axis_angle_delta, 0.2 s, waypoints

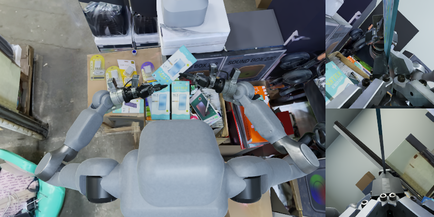R 436 -45 430, 19 95 23, 77 1 -64, 3. L 400 17 391, 17 -96 20, -77 0 64, 6. Camera -18 29 1316, 32 0 -95, 0 -100 0

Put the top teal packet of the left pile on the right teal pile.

right position: 0.0 0.0 -0.1; rotation: -0.88 0.01 -0.48 0.1; gripper: 0.0
left position: -0.1 0.0 0.0; rotation: 0.14 0.99 0.00 0.4; gripper: 2.2
